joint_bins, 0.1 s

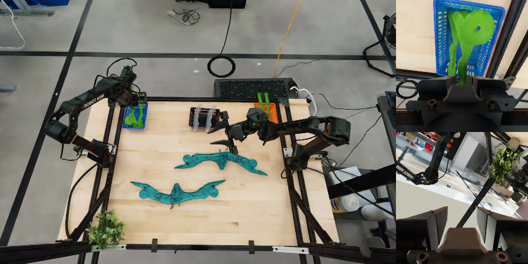R joints -20 87 34 54 -39 -28, 39 -43 241, -32 95 0, -82 -28 -49, 37. L joints 66 84 57 -48 -7 -31, 272 342 111, 28 -3 -96, -11 99 -6, 15. Camera -299 12 1035, 42 0 -91, 1 -100 1

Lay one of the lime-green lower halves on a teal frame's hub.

128 128 128 128 128 128 117 127 128 129 127 128 128 0
